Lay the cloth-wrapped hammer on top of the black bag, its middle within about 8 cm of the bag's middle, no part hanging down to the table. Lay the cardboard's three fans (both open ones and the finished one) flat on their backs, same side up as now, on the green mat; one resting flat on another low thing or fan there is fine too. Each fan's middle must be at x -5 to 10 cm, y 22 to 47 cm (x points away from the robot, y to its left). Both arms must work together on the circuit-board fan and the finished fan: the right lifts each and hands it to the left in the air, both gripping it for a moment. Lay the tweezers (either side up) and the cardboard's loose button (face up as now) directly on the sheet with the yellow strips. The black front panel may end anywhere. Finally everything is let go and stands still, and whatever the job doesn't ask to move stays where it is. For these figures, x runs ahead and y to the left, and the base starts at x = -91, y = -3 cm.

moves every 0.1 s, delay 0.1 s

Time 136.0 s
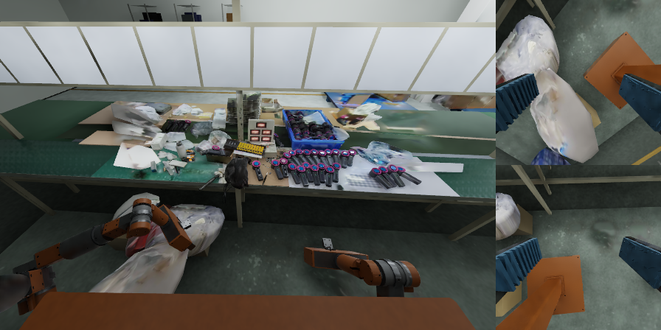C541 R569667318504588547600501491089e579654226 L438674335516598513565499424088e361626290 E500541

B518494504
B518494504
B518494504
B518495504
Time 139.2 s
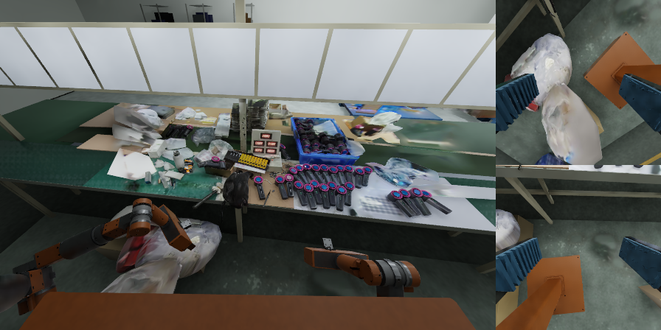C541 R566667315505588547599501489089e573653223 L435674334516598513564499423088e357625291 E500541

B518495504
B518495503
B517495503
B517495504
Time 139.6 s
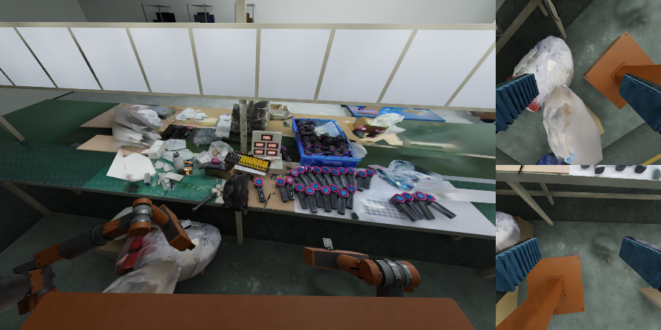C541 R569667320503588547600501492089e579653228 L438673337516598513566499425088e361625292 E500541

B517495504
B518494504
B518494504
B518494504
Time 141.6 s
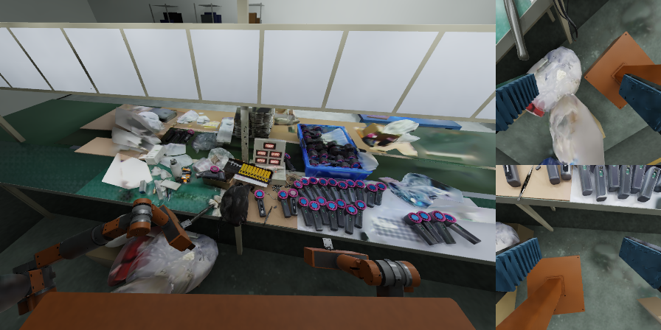C541 R570672316503588547600501492089e580659225 L440679333516598513566499425088e362631288 E500541

B517495504
B517495504
B517495503
B518494503
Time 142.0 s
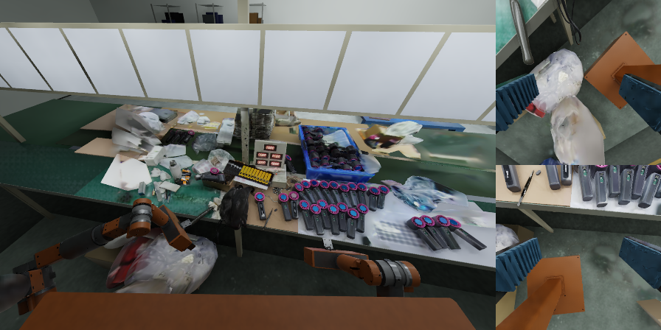C541 R568668314504588547600501490089e576654222 L438675333516598513564499424088e360627289 E500541

B518494504
B518494504
B518495504
B518495504
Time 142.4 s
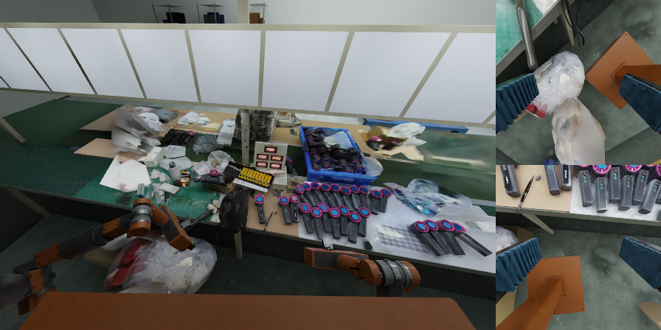C542 R569674316503588547600501492089e579660224 L438680332516598513566499425088e361632286 E500541

B518495504
B518495504
B518495504
B518495504
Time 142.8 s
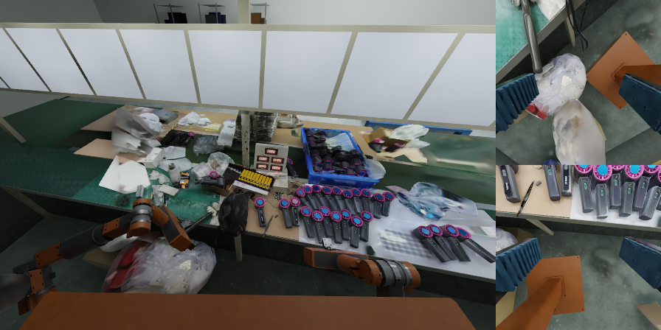C542 R568671314503588547600501492089e578657222 L437677329516598513566499425088e360629284 E500541

B518495503
B518494503
B518494504
B518494504
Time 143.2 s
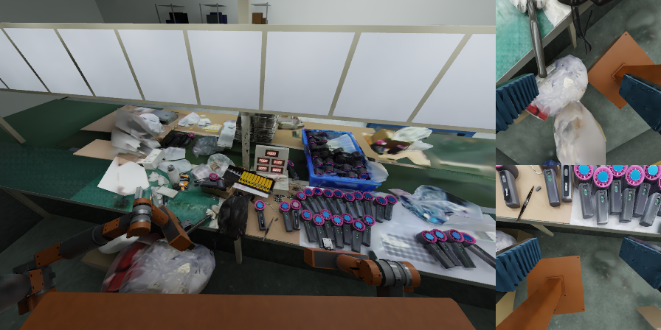C541 R567668314504588547600501491089e577654222 L437675331516598513565499424088e359626286 E500541

B518495504
B518495504
B517495504
B517495504
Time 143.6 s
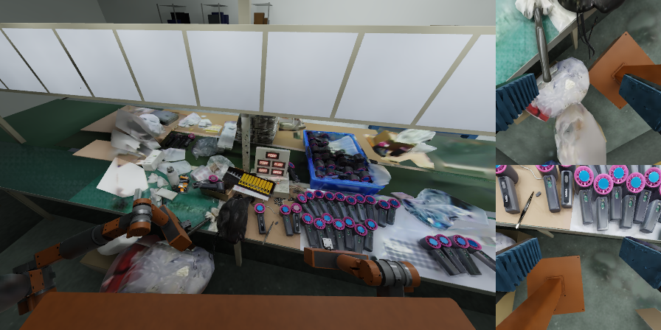C541 R566667317504588547600501491089e576653225 L436674334516598513565499424088e358626290 E500541

B517495503
B518495503
B518495504
B518494504
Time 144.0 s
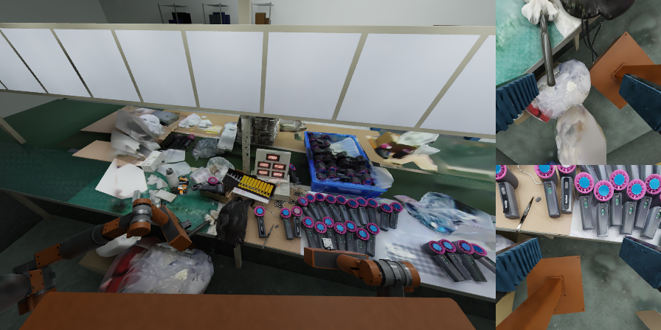C541 R571666316504588547600501492089e581652224 L440673333516598513566499424088e363625288 E500541

B518494504
B518494504
B518495504
B518495504
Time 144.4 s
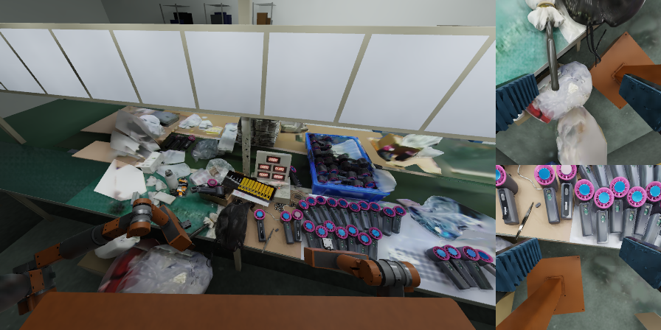C542 R571670317504588547600501491089e579657224 L440677335516598513565499424088e362629291 E500541

B518495504
B518495504
B518495503
B518495503
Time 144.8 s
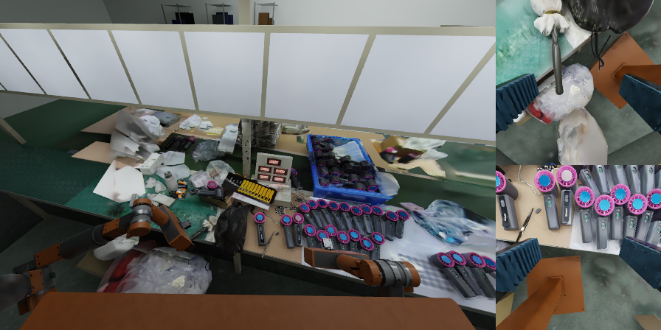C543 R568669312504588547600501490089e576656220 L438676331516598513565499424088e359628287 E500541

B518495504
B518494504
B517494504
B517494504
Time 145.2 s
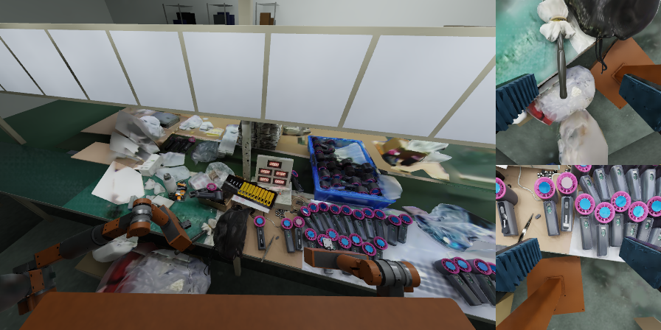C542 R567668315503588547600501492089e577654223 L436674331516598513566499425088e359626286 E500541

B517495504
B518495503
B518495503
B518495504
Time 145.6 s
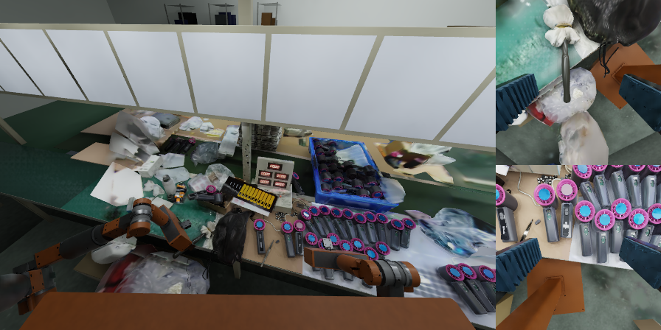C541 R565664314504588547600501492089e574650222 L434671331516598513566499424088e356623286 E500541

B518495504
B518495504
B518494504
B518494504
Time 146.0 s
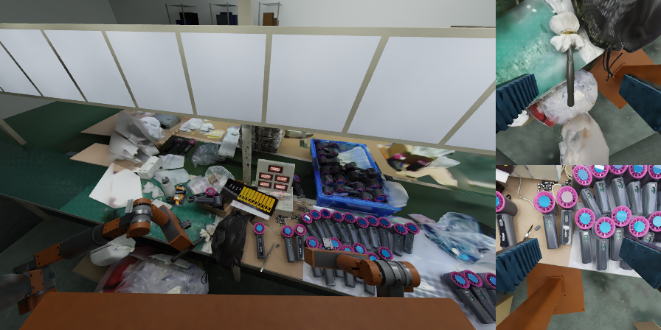C541 R567670317503588547600501492089e577656225 L436677333516598513566499425088e359629288 E500541

B518494504
B518495504
B513496502
B508498501
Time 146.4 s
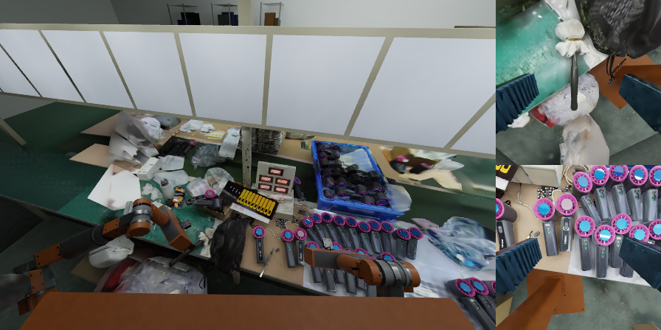C541 R567665315504588547600501491089e576651222 L436672332516598513565499424088e358623287 E500541

hold
hold
hold
hold
L499518501500500501477
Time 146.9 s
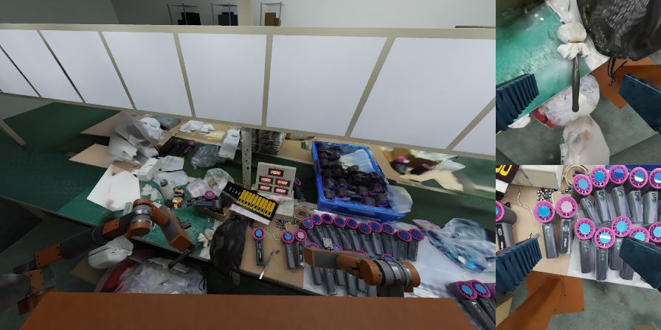C542 R569672313504588547600501492089e579658221 L438680331516598514566500425084e362632284 E500541

L498535503499501502477
L497538500498501503466e513521482
L498535501498501502476e517523480
L502521499498500500486
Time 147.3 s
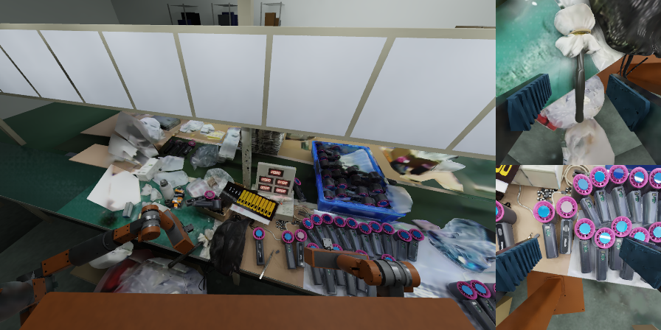C542 R569672313504588547600501492089e579658221 L437694332513598512564500423051e364636280 E500541

L500505499500499500495
L500500500
hold
hold
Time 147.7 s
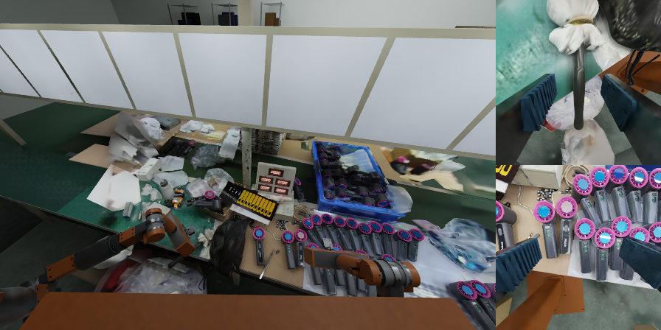C542 R569672313504588547600501492089e579658221 L437695332513598512565501424047e366638278 E500541

hold
L503512502500501500500
L507524504499502500500
L505523502
L503519501e513513488
L502515501e513513487
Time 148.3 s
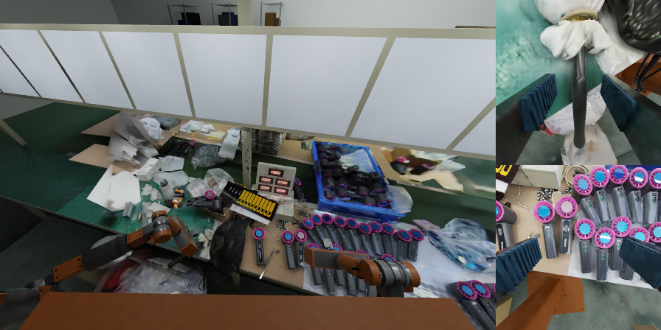C542 R569672313504588547600501492089e579658221 L439704334513598511563500422047e368641277 E500541

L503511499
L501505500500500500460
L501502500500500500460
L500501500500500500464
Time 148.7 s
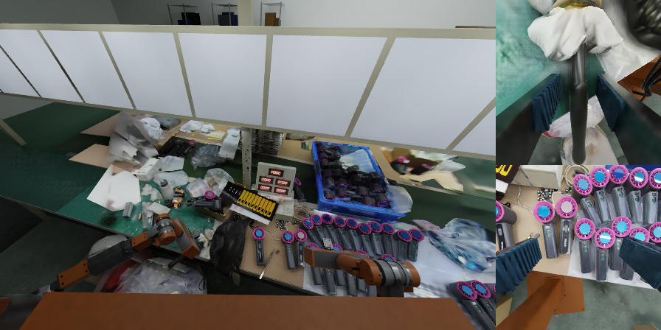C542 R569672313504588547600501492089e579658221 L440707333513599511563500423024e371643274 E500541

L500500500500500500477e503503496
L500500500500500500486e503503496
L500500500500500500486
L500500500500500500486
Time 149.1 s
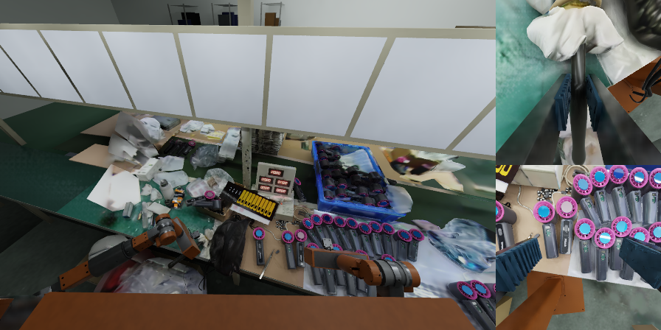C542 R569672313504588547600501492089e579658221 L440707333513598511563500423015e372644274 E500541

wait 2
L500484500
L500468500
L503453502501493499490
L503444502502487499490
L518446504503484498490
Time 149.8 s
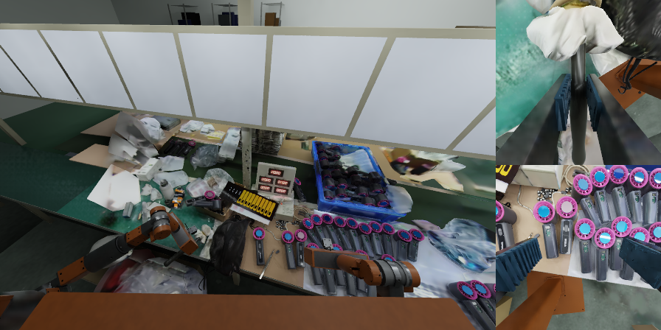C542 R569672313504588547600501492089e579658221 L440689333512599512571500430015e376643278 E500541

L530451505503481498490
L548473507503480498490
L561494507503481498490
L565502505502483497490
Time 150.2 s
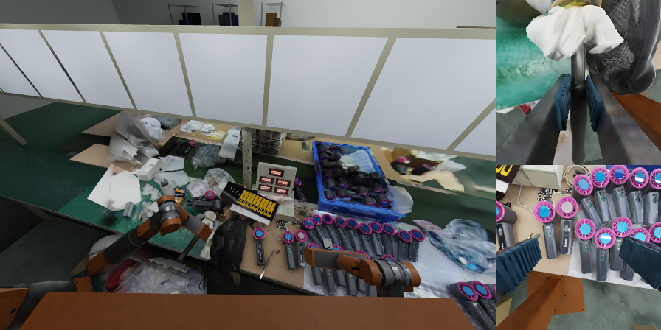C542 R569672313504588547600501492089e579658221 L458677335508598520590501455015e396646284 E500541

L564505505501483498490e573509493
L551505503501486499490e563506489
L541504501501490498490
L522502501500495499490
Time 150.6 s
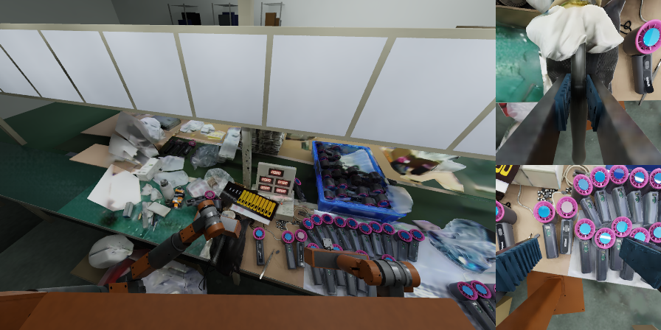C542 R569672313504588547600501492089e579658221 L480680337505597524597500476015e419649282 E500541

L506500499
hold
hold
hold
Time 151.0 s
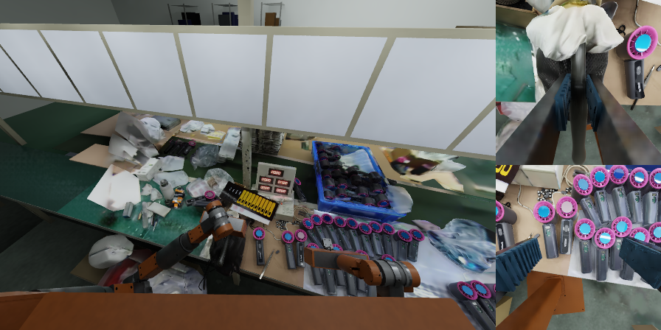C542 R569672313504588547600501492089e579658221 L482680337505597523597500477015e422649281 E500541

hold
L500506501
L501512501
L500511500
L500509500e507505487
L500505500500500500518e510505486
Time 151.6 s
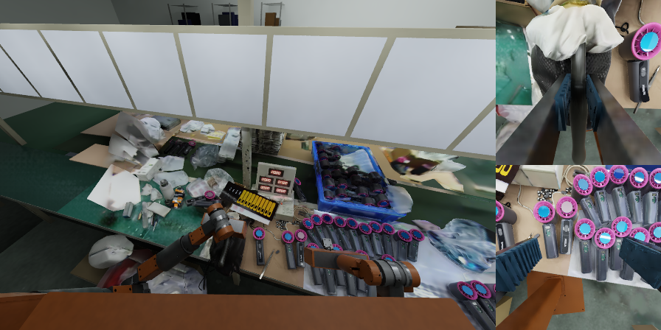C542 R569672313504588547600501492089e579658221 L482683338506597524597500476015e422649280 E500541

L501501498499500499518
L500500499500500500512
hold
hold
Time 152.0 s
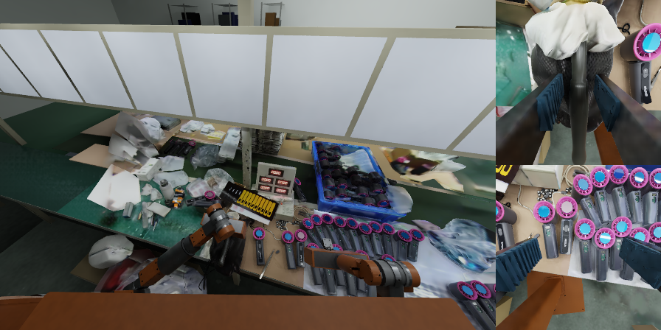C542 R569672313504588547600501492089e579658221 L482684338506597524597500477032e424650278 E500541

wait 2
L500491500
L500482500
L503474500
L505470500
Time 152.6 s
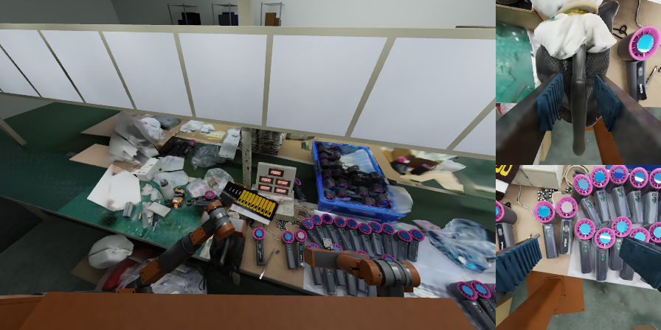C542 R569672313504588547600501492089e579658221 L482678337505597524597500477032e429649278 E500541

L529482495500495499510e539492497
L552495489499490499510e556491487
L560506484498489500513
L559511486499489500510
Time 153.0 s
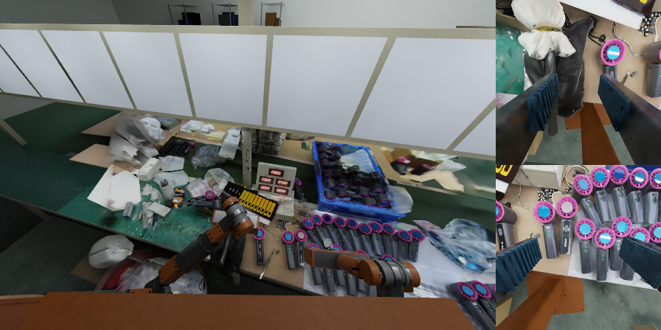C542 R569672313504588547600501492089e579658221 L499674334503597524599500490048e444645277 E500541

L544523488499492500505
L529533492499493500500
L517534494499494500500
L511531496499496500500
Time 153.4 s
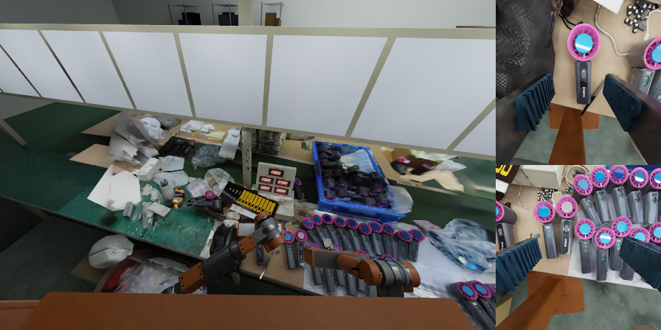C542 R569672313504588547600501492089e579658221 L514686330501597523600499501052e454643272 E500541

L504518498
L500503499
hold
hold
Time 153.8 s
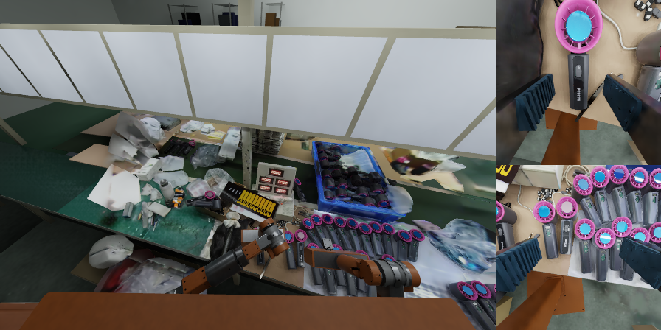C542 R569672313504588547600501492089e579658221 L515692329500598522600500503052e455644270 E500541

L500510503
L501519506501500501500
L499523505
L499523505
L499517504
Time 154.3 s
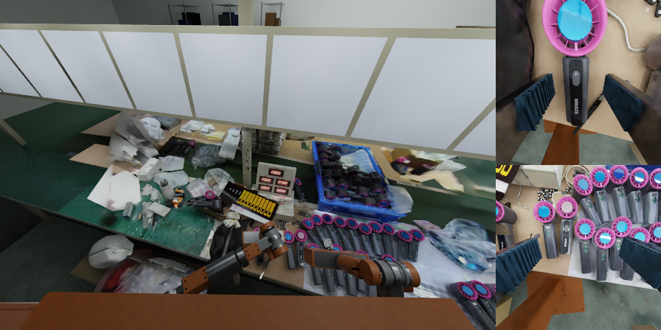C542 R569672313504588547600501492089e579658221 L516700332499597523600500503052e454644271 E500541

L499511503
L499509502e502501495
L499508502e503501494
L501505500500499500460
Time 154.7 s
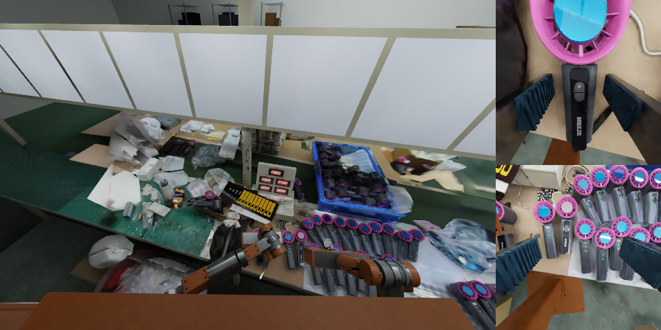C542 R569672313504588547600501492089e579658221 L515705333499597523600500503052e454644270 E500541

L500501500500500500460
L500500500500500499460
L500500500500500500467
L500500499500500500467
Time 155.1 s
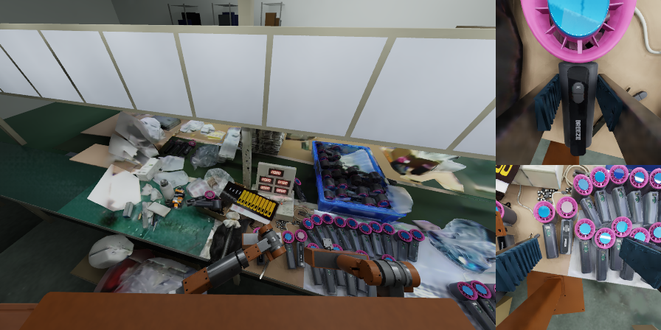C542 R569672313504588547600501492089e579658221 L515705333499597523600500504034e454644270 E500541

L500500500500500500467
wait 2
L500484500
L500469500
L499456502500505499490
L496447502500509500490
